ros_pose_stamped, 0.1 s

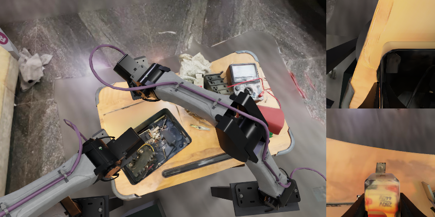R 393 59 65, 41 9 -91, 22 -98 0, 30. L 147 168 56, 15 9 -99, 53 -85 0, 3. Camera 53 21 798, 33 -3 -95, -9 -100 0
right_pose: {position: {x: 0.3927, y: 0.0592, z: 0.0655}, orientation: {x: -0.971, y: -0.109, z: -0.212, w: 0.024}}
right_gripper: {position: 0.0301}
left_pose: {position: {x: 0.1472, y: 0.1676, z: 0.0563}, orientation: {x: -0.958, y: -0.273, z: -0.082, w: 0.022}}
left_gripper: {position: 0.0033}

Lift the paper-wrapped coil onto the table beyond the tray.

right_pose: {position: {x: 0.3999, y: 0.0581, z: 0.0681}, orientation: {x: -0.969, y: -0.097, z: -0.225, w: 0.017}}
right_gripper: {position: 0.0251}
left_pose: {position: {x: 0.1465, y: 0.1695, z: 0.0493}, orientation: {x: -0.957, y: -0.277, z: -0.082, w: 0.023}}
left_gripper: {position: 0.0000}
